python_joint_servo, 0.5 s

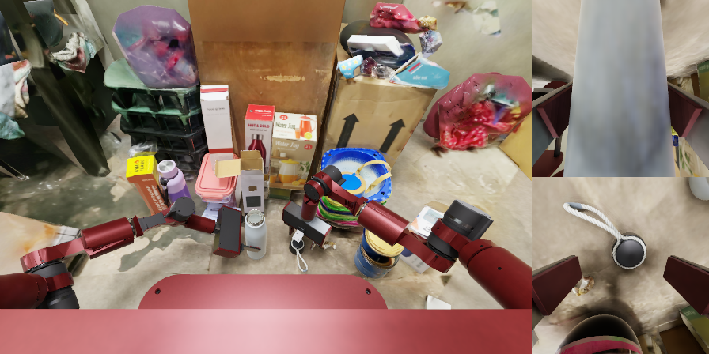R joints 152 -90 -159 -46 56 84 -99, 515 -139 85, 0 0 -100, 62 78 0, 86. L joints -115 -83 153 -60 -90 36 -98, 503 27 105, 2 -84 -55, 100 2 1, 73. Torso joints 37. Base. Camera 91 -2 928, 65 -1 -76, 0 -100 1
right.servo_j([2.653, -1.569, -2.781, -0.807, 0.976, 1.473, -1.724])
right.gripper.move(0.086)
left.servo_j([-2.009, -1.452, 2.671, -1.048, -1.575, 0.637, -1.708])
left.gripper.move(0.073)
torso.move(0.037)
base.move(0.000, 0.000, 0.000)

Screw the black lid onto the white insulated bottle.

right.servo_j([2.633, -1.654, -2.800, -0.582, 0.987, 1.341, -1.873])
right.gripper.move(0.084)
left.servo_j([-2.008, -1.456, 2.666, -1.036, -1.579, 0.646, -1.698])
left.gripper.move(0.032)
